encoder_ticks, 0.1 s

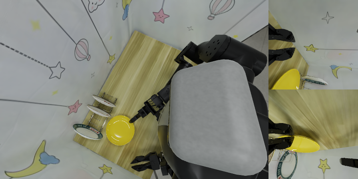R joints -10 -38 82 -115 75 17 21, 204 119 33, 38 75 -54, 25 48 84, 5. L joints 59 19 -23 -95 -2 -56 70, 82 344 91, 75 63 -19, 64 -77 1, 17. Camera 216 43 862, 7 -17 -98, -91 -42 0
1932,1617,2977,734,2905,2245,2291,5,2714,2269,1790,970,2026,1406,2844,17

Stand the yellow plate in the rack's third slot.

1944,1616,2976,730,2895,2253,2269,0,2714,2269,1790,970,2026,1406,2844,18
